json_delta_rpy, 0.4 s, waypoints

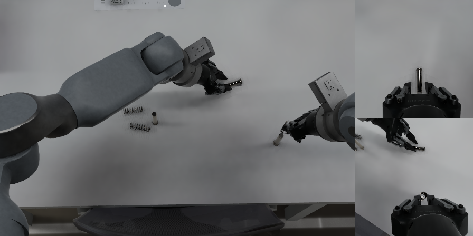R 432 -253 124, 31 18 -93, 50 -86 0, 16. L 599 -138 15, 19 -59 -79, -95 -30 -1, 32. Camera 100 6 1011, 37 -1 -93, -2 -100 0

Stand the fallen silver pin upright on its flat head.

{"right": {"position": {"x": -0.2, "y": -0.1, "z": -0.3}, "grip": 0.09}, "left": {"position": {"x": -2.3, "y": -1.1, "z": -6.2}, "rotation": {"roll": 0.1, "pitch": 0.2, "yaw": -0.3}, "grip": 0.30}}
